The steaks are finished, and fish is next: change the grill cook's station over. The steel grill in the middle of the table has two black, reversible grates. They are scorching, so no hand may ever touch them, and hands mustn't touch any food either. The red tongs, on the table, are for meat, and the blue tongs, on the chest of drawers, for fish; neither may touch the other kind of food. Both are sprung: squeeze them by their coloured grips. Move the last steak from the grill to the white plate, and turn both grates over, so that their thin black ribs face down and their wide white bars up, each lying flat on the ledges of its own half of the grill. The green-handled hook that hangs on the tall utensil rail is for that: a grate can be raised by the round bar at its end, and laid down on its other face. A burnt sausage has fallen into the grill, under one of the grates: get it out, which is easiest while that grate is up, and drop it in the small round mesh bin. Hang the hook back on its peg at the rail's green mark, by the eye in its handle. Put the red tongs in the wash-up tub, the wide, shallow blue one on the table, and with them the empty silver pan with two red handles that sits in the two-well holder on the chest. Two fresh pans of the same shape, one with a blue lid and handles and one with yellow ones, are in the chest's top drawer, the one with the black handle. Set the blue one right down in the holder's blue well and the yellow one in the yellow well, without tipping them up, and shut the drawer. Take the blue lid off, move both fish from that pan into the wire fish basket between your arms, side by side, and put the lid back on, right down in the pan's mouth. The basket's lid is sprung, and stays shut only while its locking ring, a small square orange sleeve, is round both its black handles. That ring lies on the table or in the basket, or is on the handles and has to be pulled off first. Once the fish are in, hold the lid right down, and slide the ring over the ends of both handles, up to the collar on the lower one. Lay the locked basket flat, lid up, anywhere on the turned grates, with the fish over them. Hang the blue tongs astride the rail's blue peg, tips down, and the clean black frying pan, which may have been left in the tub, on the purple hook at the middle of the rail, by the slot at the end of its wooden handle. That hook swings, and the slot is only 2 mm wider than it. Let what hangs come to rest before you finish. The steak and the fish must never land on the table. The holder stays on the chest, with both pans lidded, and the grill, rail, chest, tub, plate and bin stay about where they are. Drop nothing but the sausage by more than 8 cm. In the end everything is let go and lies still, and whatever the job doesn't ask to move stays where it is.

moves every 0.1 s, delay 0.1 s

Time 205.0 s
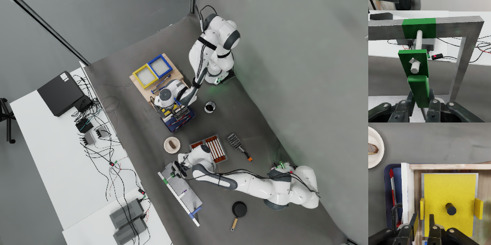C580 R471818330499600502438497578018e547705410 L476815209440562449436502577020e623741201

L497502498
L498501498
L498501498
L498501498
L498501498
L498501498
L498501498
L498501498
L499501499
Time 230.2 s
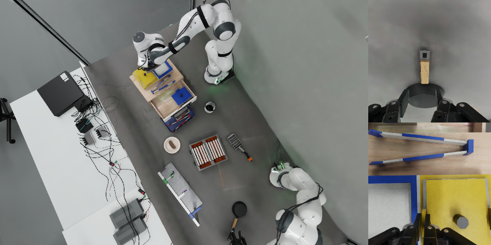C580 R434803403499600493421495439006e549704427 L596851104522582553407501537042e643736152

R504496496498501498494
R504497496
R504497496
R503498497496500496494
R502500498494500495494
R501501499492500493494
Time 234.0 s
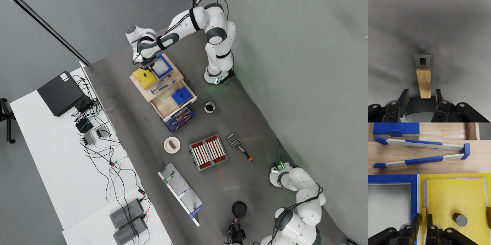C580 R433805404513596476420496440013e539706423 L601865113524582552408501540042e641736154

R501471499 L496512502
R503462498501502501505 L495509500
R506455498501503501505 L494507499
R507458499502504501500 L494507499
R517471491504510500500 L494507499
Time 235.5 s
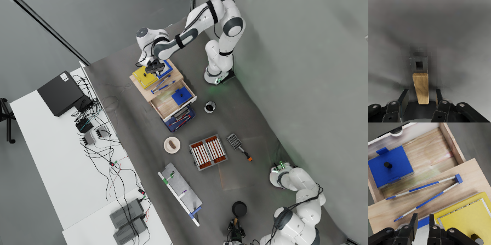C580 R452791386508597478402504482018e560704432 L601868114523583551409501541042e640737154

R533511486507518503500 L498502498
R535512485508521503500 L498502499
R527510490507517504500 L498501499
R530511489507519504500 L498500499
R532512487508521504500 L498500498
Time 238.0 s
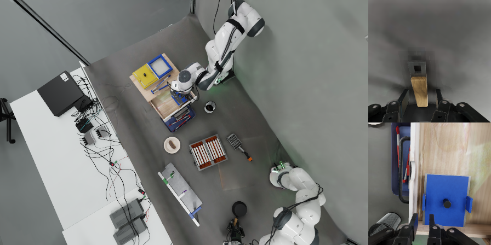C580 R500808352501600503435498576018e582706432 L600869113523583551409501541042e640737154

R503523499500504503500
R501521499499503502500
R500519498499503502500
R500519498499503502500
R500518498500503502500
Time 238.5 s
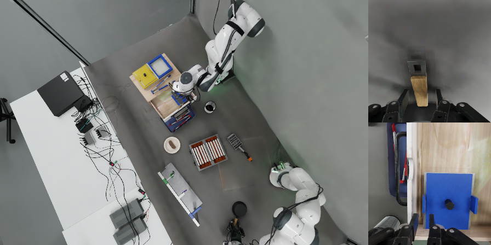C580 R501813353500600503436498577018e582706431 L600868113524583551409501541042e640737154

R500518498
R500517498
R500514498
R500511498
R500509498
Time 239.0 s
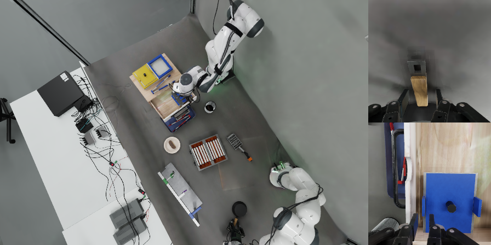C580 R501816353500600503436498577018e581706430 L600868113524583551409501541042e640737154

R500507498
R500506499
R500504500
R499503501
R499502501
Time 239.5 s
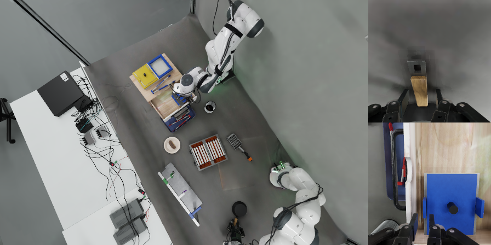C580 R501817352499600503438497578018e581706430 L600868113524583551409501541042e640737154

R499502501
hold
hold
hold
hold
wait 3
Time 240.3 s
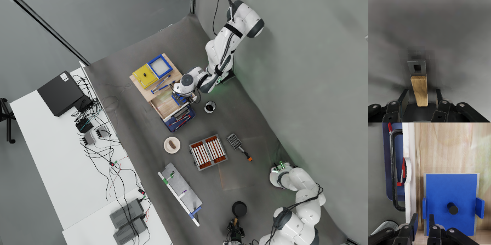C580 R501818352498600503438497578018e581706430 L600868113524583551409501541042e640737154

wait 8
R499503500
R499506500500499500500
R499507500
R499509501
R498510501
R498509501500498499500
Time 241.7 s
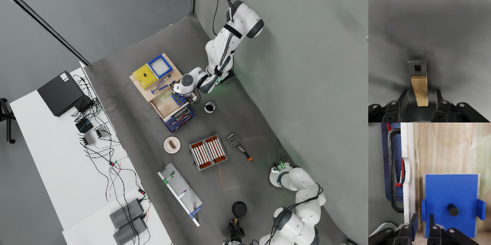C580 R501820352498600502438497578018e580705429 L600868113523583551409501541042e640737154

R498509500
R499509500
R499508500
R499509500
R500510500
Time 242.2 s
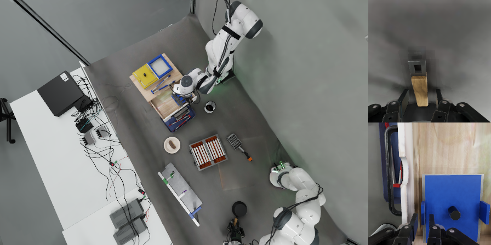C580 R501823352499600502438497579018e578705428 L600868113523583551409501541042e640737154

R500509499
R500509500
R500510500
R500509500
R500509500
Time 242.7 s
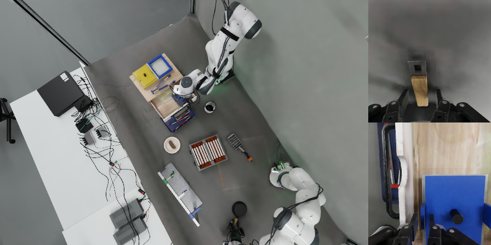C580 R501826352499600502438498578018e576704427 L600868113523583551409501541042e640737154

R500510500
R500508500
R500506500
R500504500
R500502500
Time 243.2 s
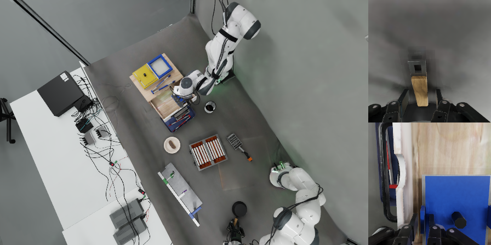C580 R501828352499600502438498578018e575704426 L600868113523583551409501541042e640737154

hold
hold
hold
R499501501500498501481 L500500500500500500460
R499501501500498501481 L500500500500500500460
R500501501500498500483 L500500500500500500460
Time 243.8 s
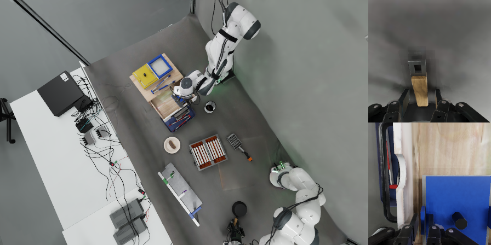C580 R501828351499600502438498578006e575704425 L600868113523583551409501541024e640737154

R500500501500499500494 L501501500500500500476
R500500501500499500494 L502501500500500500482
R500500501500499500494 L502501500500500500482
L502501500500500500482
L502501500
L502501500
L501501500
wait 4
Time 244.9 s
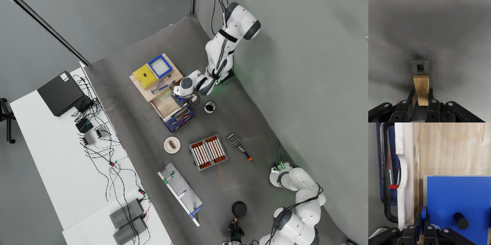C580 R501828351499600502437498578006e575704425 L600868113523583551409501541018e640737154

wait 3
R500493501
R500485501
R498471500
R497457498
R495443495
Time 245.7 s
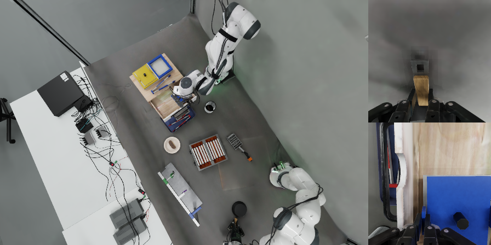C580 R501827352500600503437498577006e575704426 L600868113523583551409501540018e640737154

R493434492
R494441493
R494441494
R494442495
R495449496
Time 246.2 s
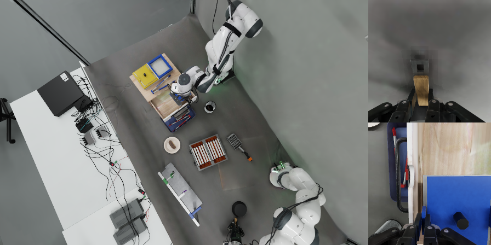C580 R499811350501600501437499577006e579705429 L600868113523583551409501540018e640737153

R493445496
R492442497
R493449498
R489452504502505503494
R485456510502509503494
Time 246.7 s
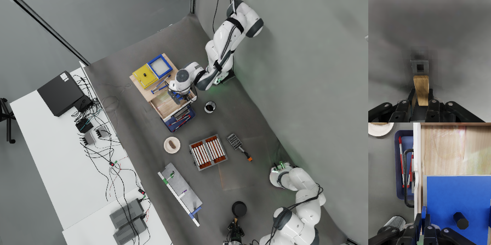C580 R496797349501600501437500577006e580706430 L600868113523583551409501540018e640737153

R477464522503516503494
R470471531503522503494
R467477538503526503494
R466480540503528503494
R476482529503522502494
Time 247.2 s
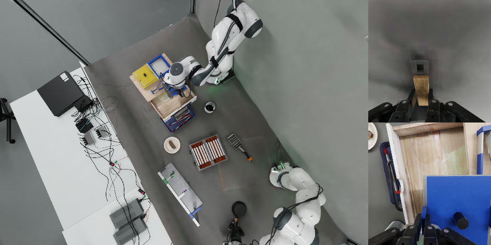C580 R486792358500600502456498590006e580706430 L600868113523583551409501540018e640737153

R477482528503522502494
R475482529504523503493
R480482522504519503494
R476482526503521502494
R473483528503523502494
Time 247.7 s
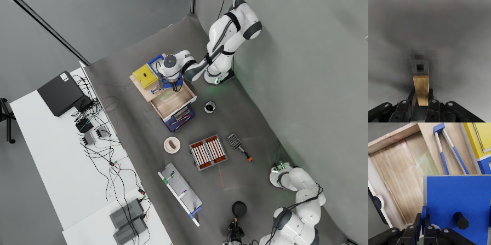C580 R479792368500600503478497598006e580705428 L600868113523583551409501540018e640737153

R477483523503519501494
R473484525504520501494
R469485527504523501494
R474486521504519501494
R471486524504521500494
